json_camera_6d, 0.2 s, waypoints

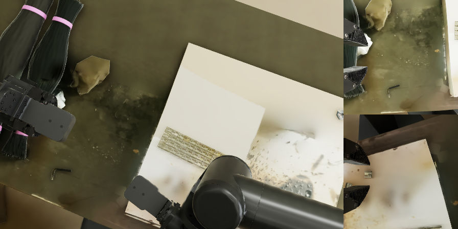R 28 226 896, 0 15 99, 58 -80 13, 35. L -261 4 836, 8 18 98, -44 89 -13, 36. Camera 977, 0 -15 -99
{"right": {"position": [0.028, 0.226, 0.896], "rotation": [-0.812, -0.578, 0.087, 0.584, -0.802, 0.126], "gripper": 0.035}, "left": {"position": [-0.261, 0.004, 0.836], "rotation": [0.897, 0.416, -0.151, -0.435, 0.890, -0.132], "gripper": 0.036}}

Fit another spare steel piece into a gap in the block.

{"right": {"position": [0.026, 0.228, 0.897], "rotation": [-0.812, -0.577, 0.091, 0.584, -0.802, 0.123], "gripper": 0.036}, "left": {"position": [-0.261, 0.003, 0.836], "rotation": [0.896, 0.420, -0.144, -0.437, 0.891, -0.124], "gripper": 0.036}}
